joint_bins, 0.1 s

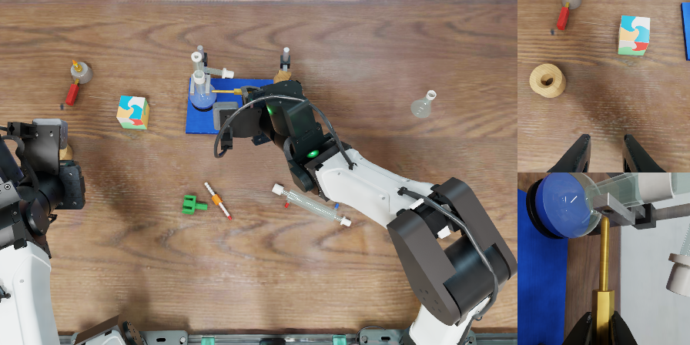R joints 35 109 62 20 2 -72, 444 46 150, 75 47 -46, 53 -1 85, 12. L joints 25 63 49 -39 16 20, 284 333 195, 64 1 -77, 0 -100 -1, 22. Camera 31 33 906, 32 -1 -95, -1 -100 1

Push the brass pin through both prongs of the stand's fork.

128 128 128 128 128 128 0 128 128 128 128 128 128 59
